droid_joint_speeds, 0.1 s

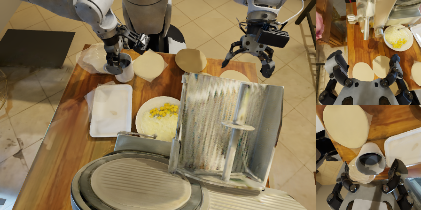R joints -21 -53 7 -110 -27 -2 79, 329 -66 83, 4 18 -98, 97 -26 -1, 120. L joints 87 -76 -111 -117 58 -25 -64, 462 338 189, 79 -22 -57, -27 -96 0, 120. Camera 813 73 664, -45 0 -89, 0 100 0

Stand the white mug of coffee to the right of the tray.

[0.02, 0.00, -0.02, -0.01, 0.01, 0.02, -0.03, 0.00, 0.00, 0.00, 0.00, 0.00, 0.00, 0.00, 0.00, 0.00]
